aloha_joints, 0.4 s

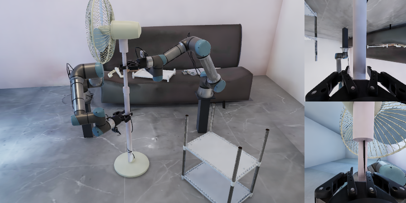R joints 204 -60 82 -202 -92 -180, -459 143 588, -38 92 0, 92 38 0, 37. L joints -78 -35 65 -30 -37 -180, -447 129 212, 75 -66 0, 66 75 0, 66. Camera -2048 6 1205, 87 -3 -49, -5 -100 -2
[-1.366, -0.603, 1.136, -0.531, -0.647, -3.141, 0.75, 3.560, -1.047, 1.433, -3.524, -1.600, -3.139, 0.42]

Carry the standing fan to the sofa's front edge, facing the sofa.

[-1.365, -0.604, 1.140, -0.537, -0.646, -3.136, 0.76, 3.558, -1.047, 1.432, -3.522, -1.598, -3.139, 0.01]
